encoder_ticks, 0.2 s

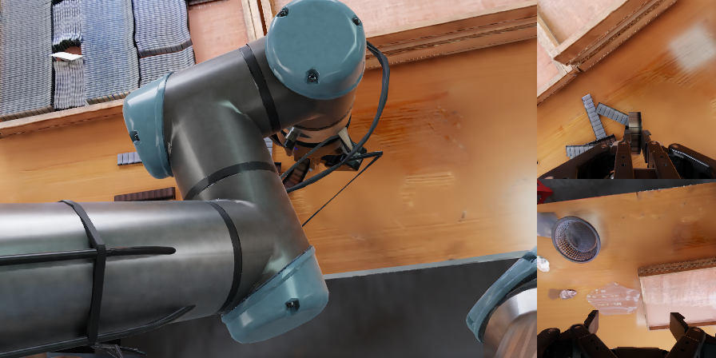R joints 46 -127 112 -96 -70 -41, 374 -361 412, 48 1 -88, -2 100 0, 88. L joints 23 -90 134 -135 -80 -221, 323 24 57, 17 5 -98, -42 -90 -12, 17. Camera 7 5 713, 39 10 -91, 4 -100 -9
2571,600,3317,960,1247,1578,88,2314,1026,3569,507,1142,-463,17

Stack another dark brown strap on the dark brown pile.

2571,600,3317,960,1247,1578,88,2320,1022,3574,507,1141,-440,6
